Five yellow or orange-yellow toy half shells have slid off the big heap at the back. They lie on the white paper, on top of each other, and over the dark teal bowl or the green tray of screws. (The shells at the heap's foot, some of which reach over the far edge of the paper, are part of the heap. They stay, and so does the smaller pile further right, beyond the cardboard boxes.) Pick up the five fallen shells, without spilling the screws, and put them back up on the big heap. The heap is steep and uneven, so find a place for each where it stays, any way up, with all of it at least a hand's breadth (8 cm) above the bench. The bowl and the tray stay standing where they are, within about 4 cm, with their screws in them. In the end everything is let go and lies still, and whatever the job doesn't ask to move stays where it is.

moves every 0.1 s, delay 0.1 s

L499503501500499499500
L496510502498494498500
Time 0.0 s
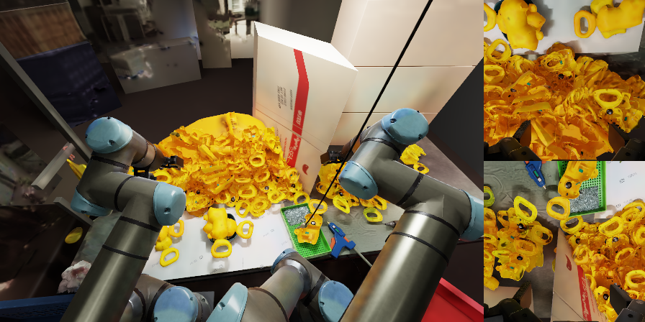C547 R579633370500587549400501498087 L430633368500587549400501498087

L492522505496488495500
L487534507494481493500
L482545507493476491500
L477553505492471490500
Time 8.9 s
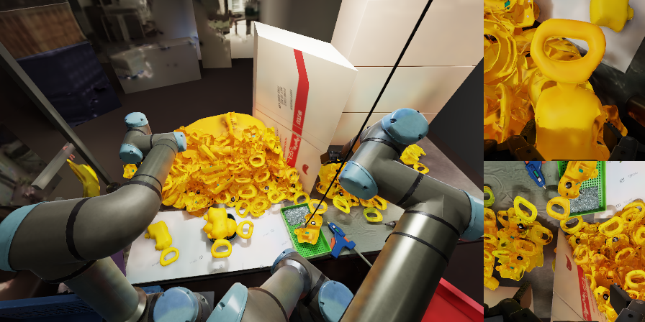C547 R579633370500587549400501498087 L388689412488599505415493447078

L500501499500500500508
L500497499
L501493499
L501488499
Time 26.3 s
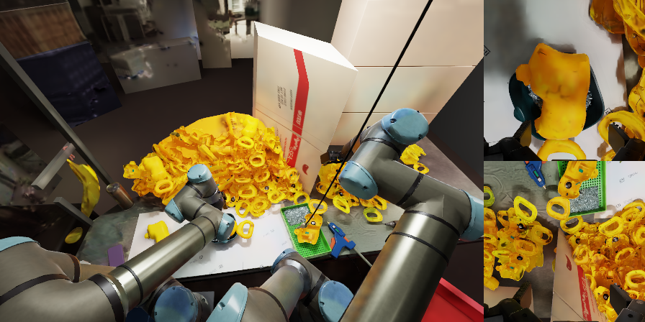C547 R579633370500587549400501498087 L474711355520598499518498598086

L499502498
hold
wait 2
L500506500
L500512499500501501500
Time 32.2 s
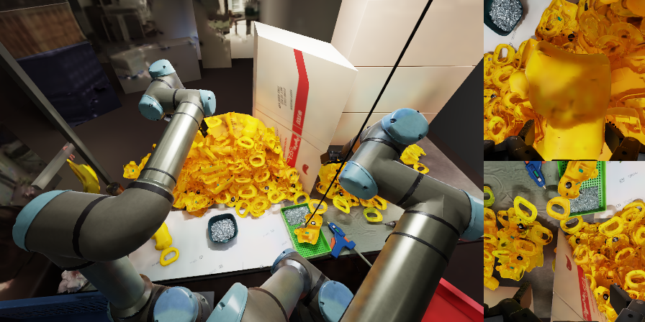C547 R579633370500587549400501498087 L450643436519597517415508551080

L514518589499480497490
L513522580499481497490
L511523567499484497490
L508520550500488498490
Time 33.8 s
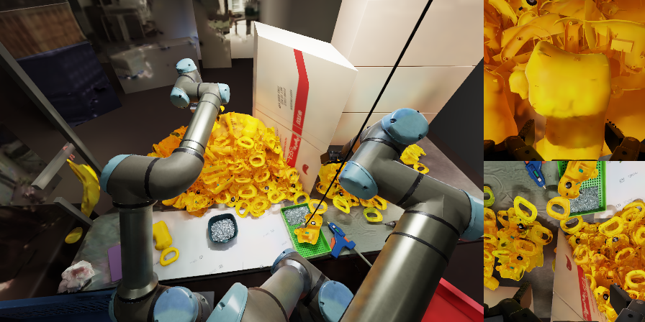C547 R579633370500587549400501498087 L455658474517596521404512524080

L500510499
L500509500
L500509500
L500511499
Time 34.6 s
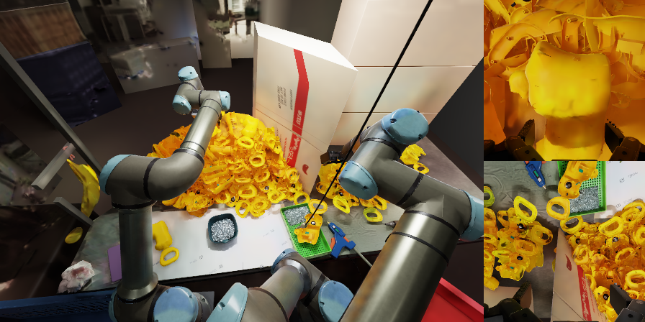C547 R579633370500587549400501498087 L455665474517596521404512524080

L500500499500499500507
L500499499500500500507
L500498499500500500505
L499495499
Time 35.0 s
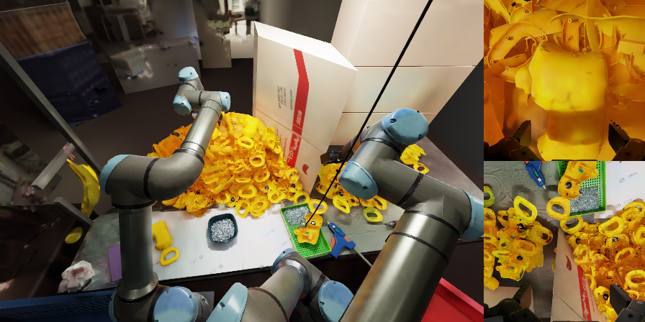C547 R579633370500587549400501498087 L455666474517596521404512524086

L498492498
L497487498
L497484497
L497485498
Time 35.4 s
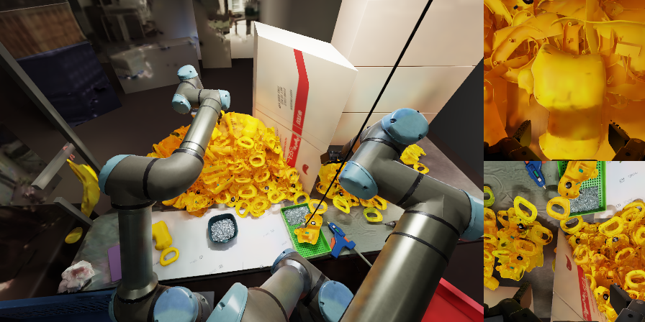C547 R579633370500587549400501498087 L455662473517596521403512523086

L497485497
L496485497
L497485497
L497486497
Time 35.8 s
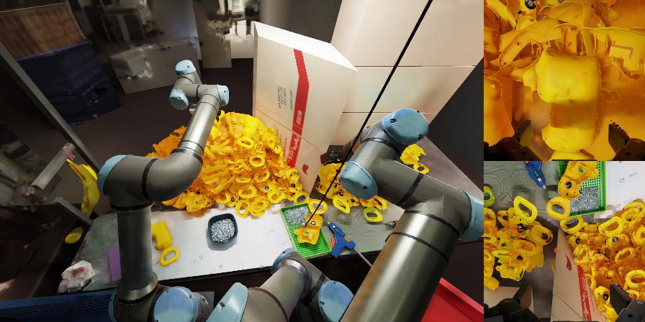C547 R579633370500587549400501498087 L454657472517596521403512523086

L497486497
L497489498
L499495499
hold
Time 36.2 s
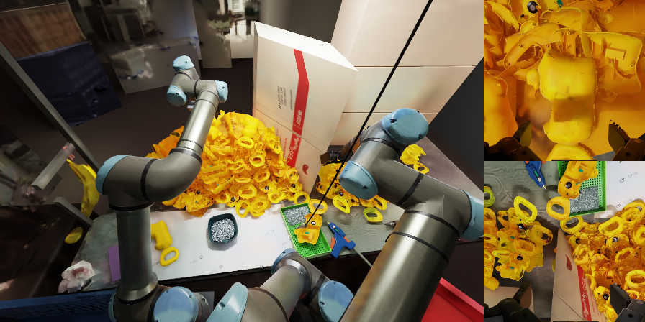C547 R579633370500587549400501498087 L453654471517596521403512523086

hold
hold
hold
L520479479499502499500
L560435428496505497500
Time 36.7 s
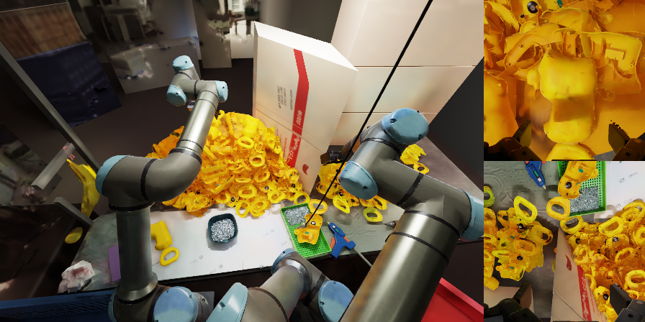C547 R579633370500587549400501498087 L454653470517596521404512523086

L556440432496505497500
L563427404495506497500
L544446418495505498500
L538453430496504499500
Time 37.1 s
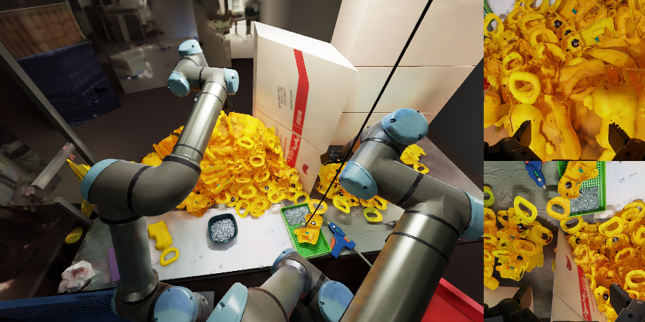C547 R579633370500587549400501498087 L478626437522597513406518530086

L509488481
L500502501
hold
hold
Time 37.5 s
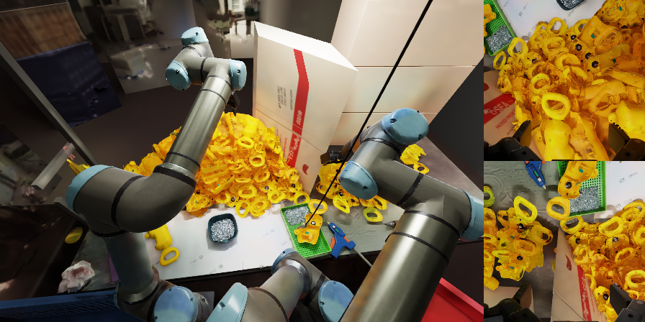C547 R579633370500587549400501498087 L480623433522597512406518530086

L516514499498502499500
L559550492492508497500
L615599473483516494500
L592580475486513496500
L609599450482516495500
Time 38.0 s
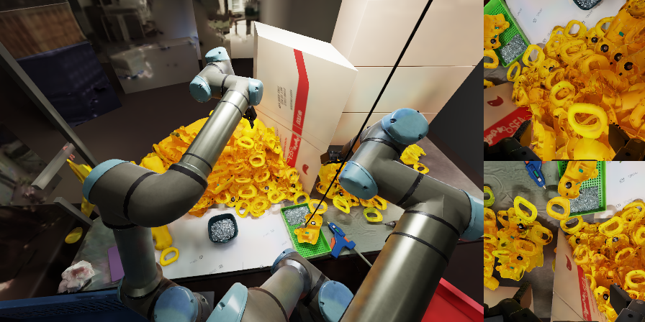C547 R579633370500587549400501498087 L510649426528596494413528540086

L622620418478519496500
L607607424480517497500
L588601408480516499500
L574598394480515500500
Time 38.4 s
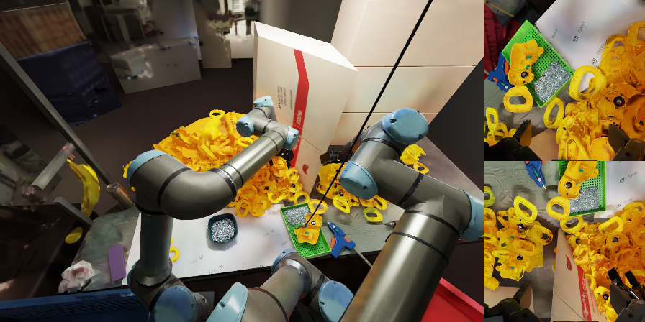C547 R579633370500587549400501498087 L543682403528591469422541548086

L564588403482514500500
L538561422487510501500
L520538448491506501500
L517533455493505501500
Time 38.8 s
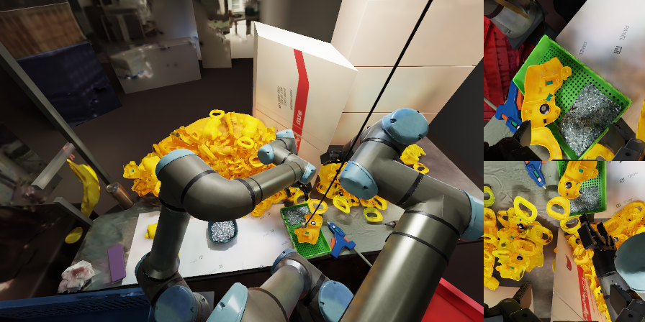C547 R579633370500587549400501498087 L564711369521582446430551550086

L503508489
hold
hold
hold
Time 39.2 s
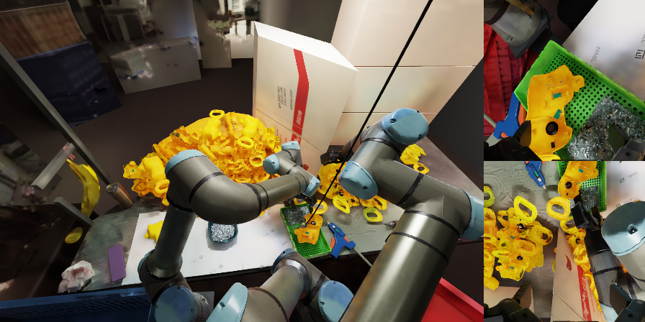C547 R579633370500587549400501498087 L565713366520581445430552550086

hold
L501504496500500500460
L502508491500500499460
L503511488500499499460
L502507492500499499473
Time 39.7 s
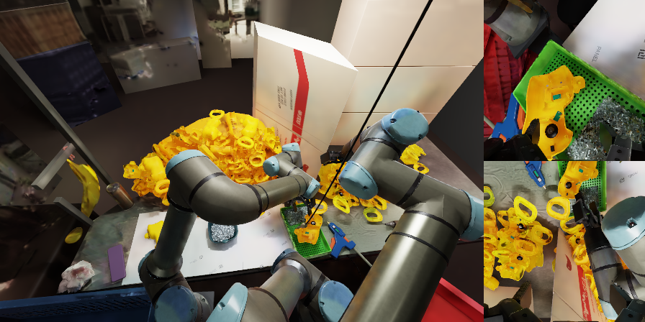C547 R579633370500587549400501498087 L565716364521581445431552550054

L502508493500499500490
L503510493
L503511492
L503511492
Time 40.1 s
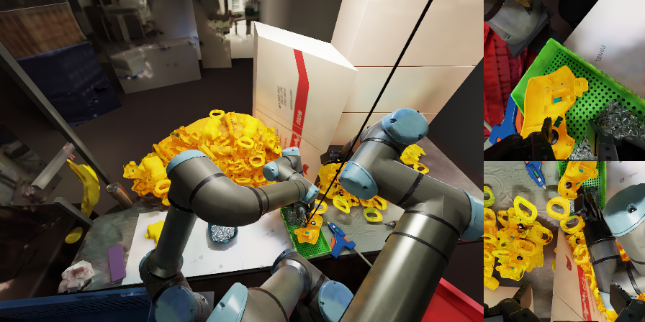C547 R579633370500587549400501498087 L566719361521581445430552549043

L503511492
L503511492
L503511494
L502510494
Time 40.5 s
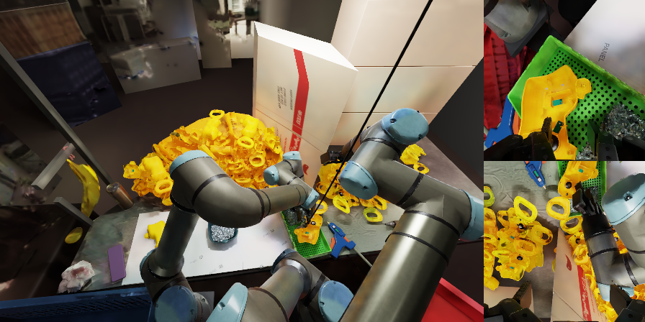C547 R579633370500587549400501498087 L567722359521581445430552549043

L502509495
L502507495
L502506496
L501505496500500500460
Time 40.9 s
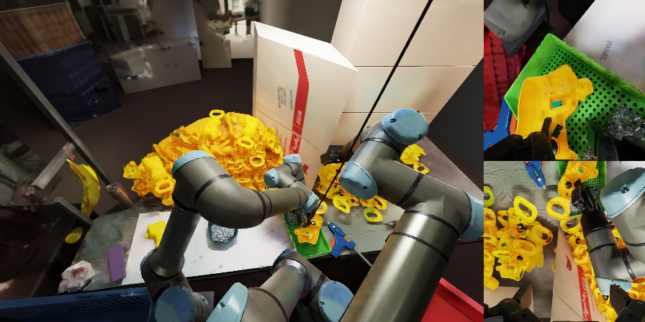C547 R579633370500587549400501498087 L568725357521581445430552549043

L501504498500500500460
L501502499500500500460
L501501500500500500473
L500501500500500500482
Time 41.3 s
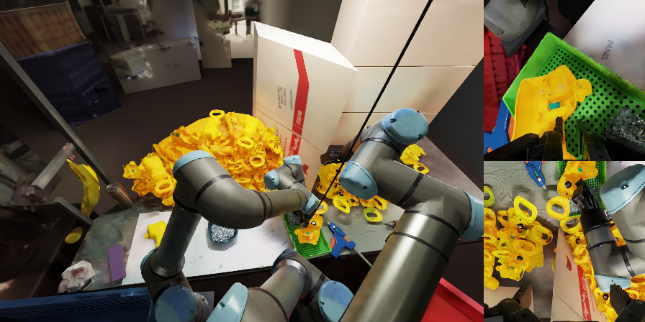C547 R579633370500587549400501498087 L568726356521581445430552549017

L500501500500500500482
L500498500500500500482
L500496500
L500490500
L501484501
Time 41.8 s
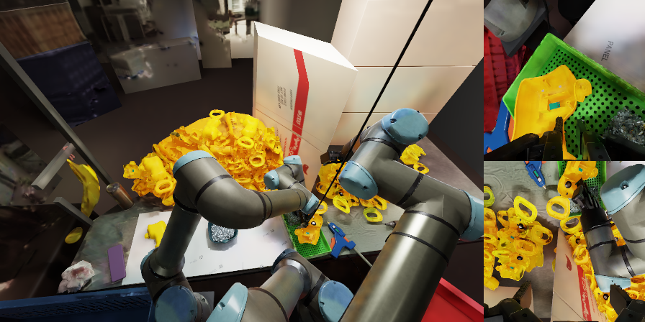C547 R579633370500587549400501498087 L568725356521581445430552549017

L501480501
L501484501
L501490500
L501496500
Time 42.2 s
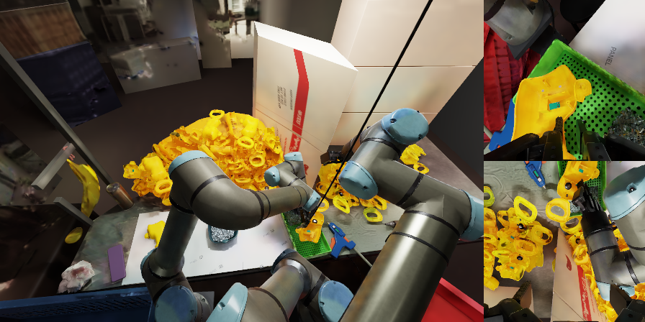C547 R579633370500587549400501498087 L568720356521581445430552549017

L501498500
L500498501
L500498501
hold
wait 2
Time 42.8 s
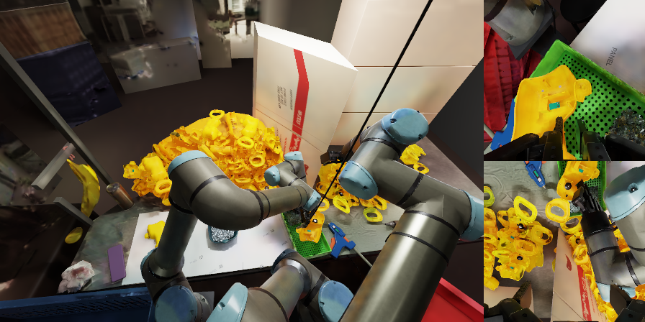C547 R579633370500587549400501498087 L568719356521581445430552549017

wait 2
L495494505500498500490
L480479518500492501490
L456457536501483502490
L429437549501474503490
L404422554501466504490
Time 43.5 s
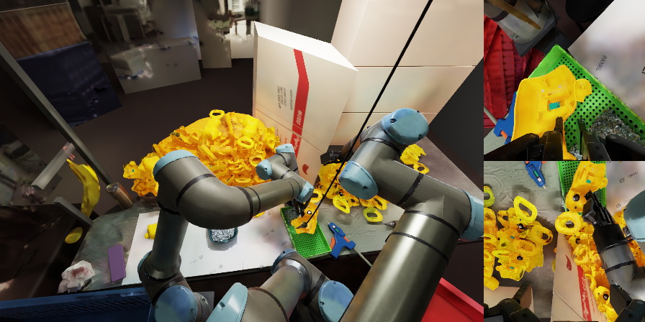C547 R579633370500587549400501498087 L555706367529582451422550537017

L383413549501460504490
L419443528500472503490
L411444518500471502490
L396440507499466503490
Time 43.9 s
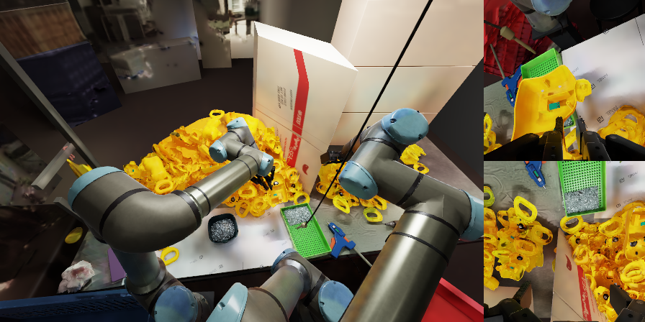C547 R579633370500587549400501498087 L522682380543583465412547504017

L407446505500469502490
L411452492500469502490
L406454480499466501490
L378441464499456501490
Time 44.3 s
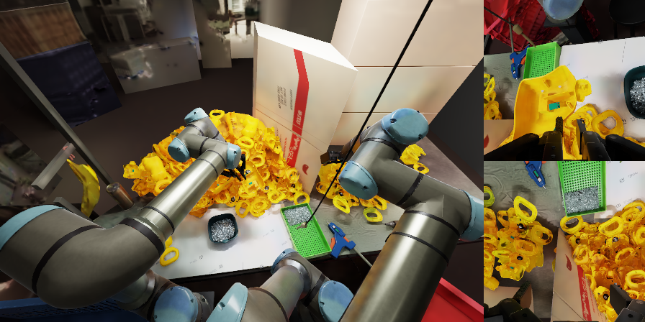C547 R579633370500587549400501498087 L483660379552585487418545465017

L399454456498460501490
L421467456499467501490
L444478462499474500490
L467489475499484500490
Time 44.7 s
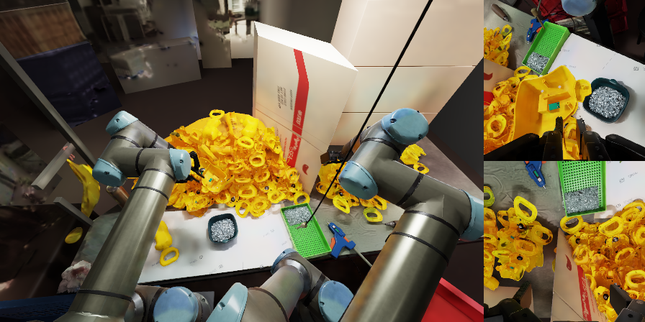C547 R579633370500587549400501498087 L452645363552585510441544433017

L487496488499493500490
L497501497
hold
hold
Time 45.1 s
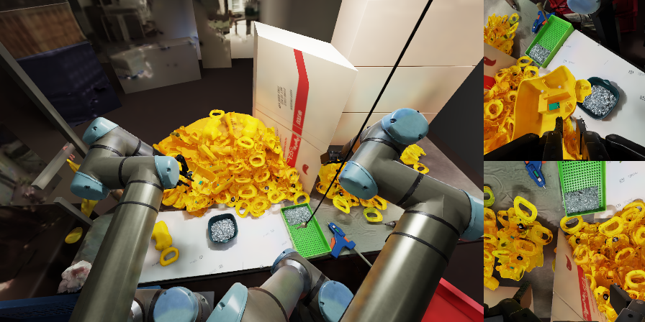C547 R579633370500587549400501498087 L448644360551585512445544429017

hold
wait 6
L498502508500498500490
L492507527500494499490
L482517554500487499490
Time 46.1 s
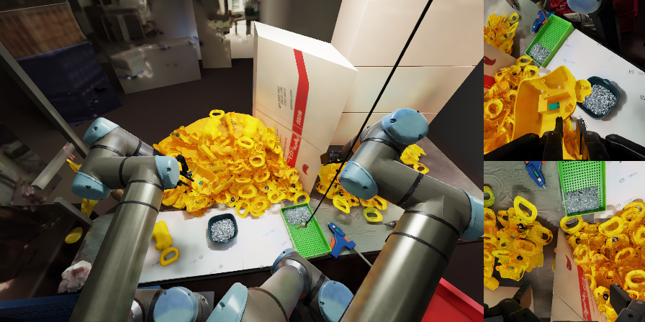C547 R579633370500587549400501498087 L447646363551585513447543427017

L470527577500482499490
L460537590500478499490
L451545592500477499490
L448550585500477498490
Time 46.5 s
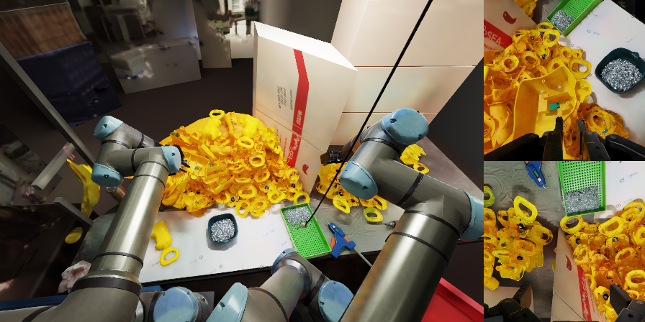C547 R579633370500587549400501498087 L434658392547584526467544416017

L449550573500479498490
L456543555500482498490
L470528534500488499490
L486512515500495500490
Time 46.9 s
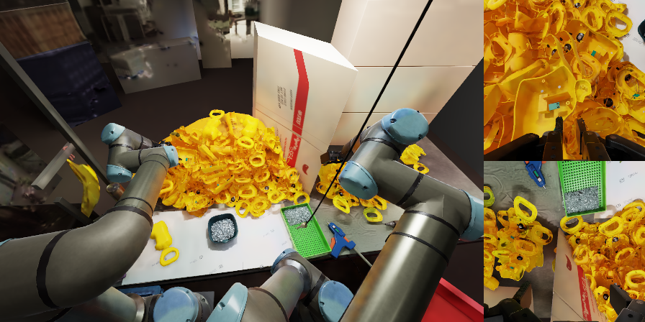C547 R579633370500587549400501498087 L418674413542583536488544411017

L497502505
hold
hold
hold
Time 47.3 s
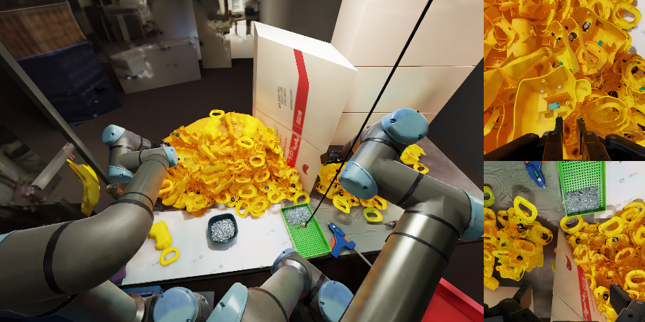C547 R579633370500587549400501498087 L417675415542583536489544411017

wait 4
L500505500
L500510500
L500515500
L500516499
L500511499
L500508499
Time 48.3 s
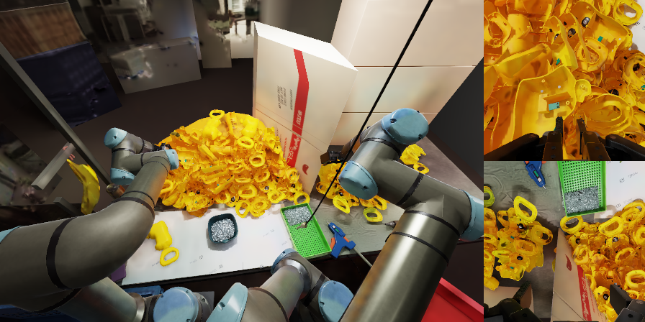C547 R579633370500587549400501498087 L417680415542583536489545411017

L500507499
L500508499
L500506499
L500503499500500499526
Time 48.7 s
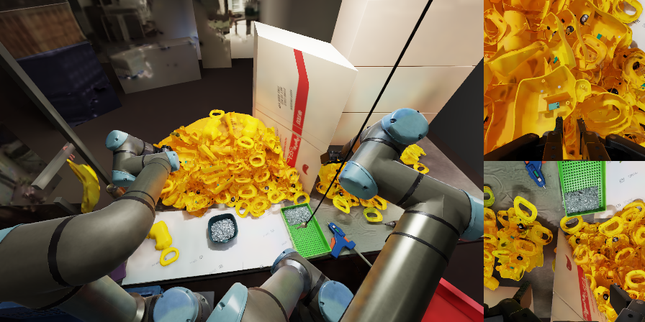C547 R579633370500587549400501498087 L417681415542583536489545411017

L500502499500500499526
L500501499500500500526
L500502499500500500519
L498499498500500500505
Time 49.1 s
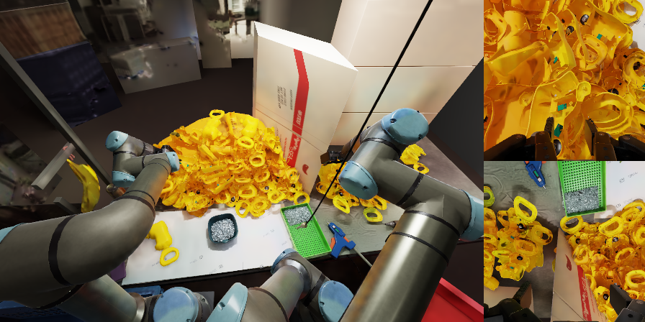C547 R579633370500587549400501498087 L417682415542583537489545411043

L497494496
L495490495
L494486495
L494487496
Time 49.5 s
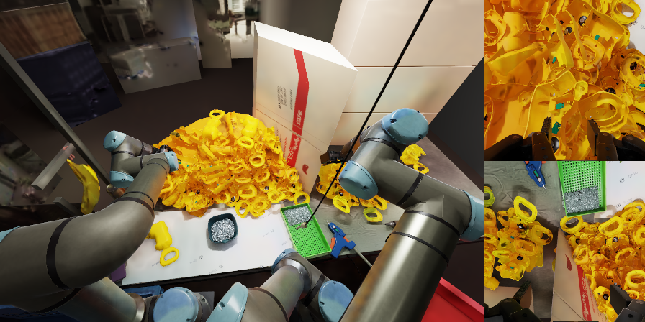C547 R579633370500587549400501498087 L415680413542583536489544411043

L493486495501499500540
L493486495500499500540
L494488495500500500540
L497493498500500500530
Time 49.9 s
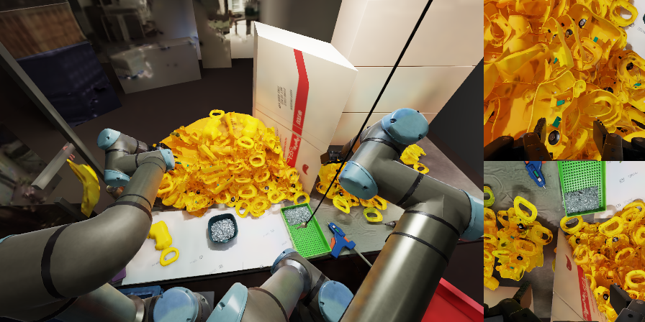C547 R579633370500587549400501498087 L413675412542583536490544411069

L499497500501500500517
L500498501
hold
hold
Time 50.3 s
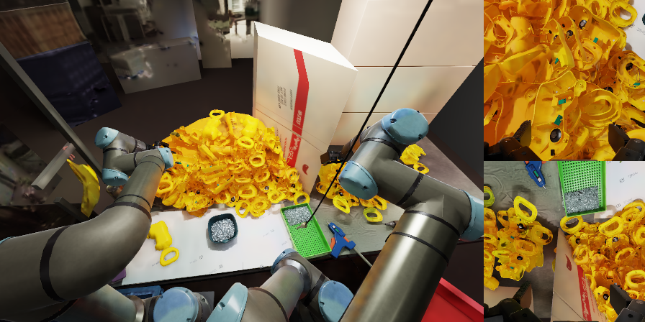C547 R579633370500587549400501498087 L413675412542583537490545411086

hold
L500503494500502502500
L500512480500505507500
L499526459500510514500
L497538438500516521500
L493548422500521526500
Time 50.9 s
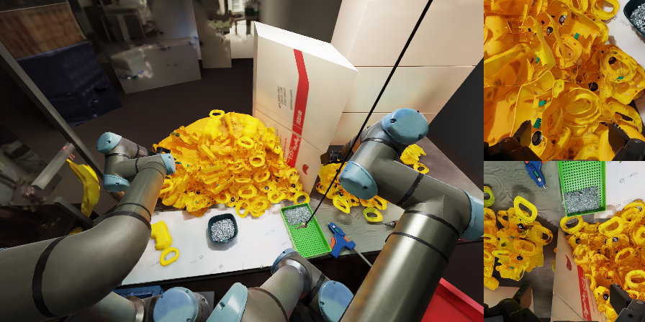C547 R579633370500587549400501498087 L413682399533588533474542413086

L488554411499524529500
L483557406498526529500
L479557406496527529500
L476554412495526527500
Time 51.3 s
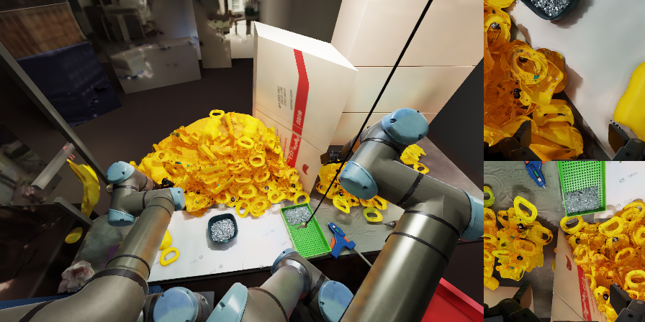C547 R579633370500587549400501498087 L408702366508597524435523427086

L476547424495523523500
L479536441495518518500
L486523464497512511500
L494510485498505505500
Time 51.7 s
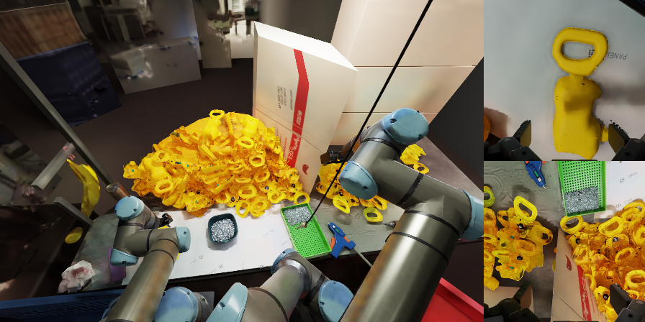C547 R579633370500587549400501498087 L401716343489598518417501445086

L498502497
hold
hold
hold
